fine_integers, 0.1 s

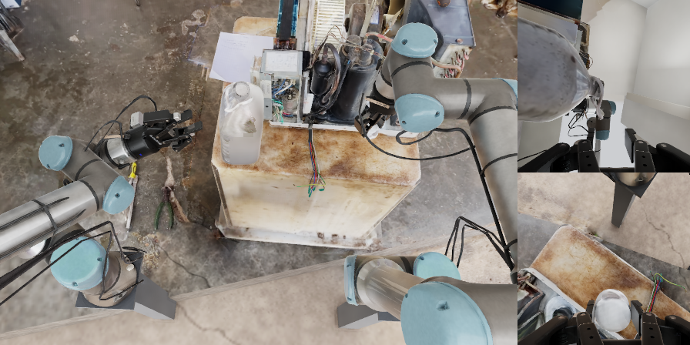R 360 -282 191, 4 -1 -100, -56 83 -3, 48. L 301 162 279, 20 -90 38, 3 39 92, 41. Camera -187 -7 998, 45 1 -89, 4 -100 1
35957,-28172,19067,-9112,29699,-314,4795,30084,16157,27856,11656,1976,970,4066

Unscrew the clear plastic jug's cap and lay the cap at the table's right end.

35928,-36882,11565,-6225,30747,-63,785,29616,18027,27741,11626,1958,996,4026
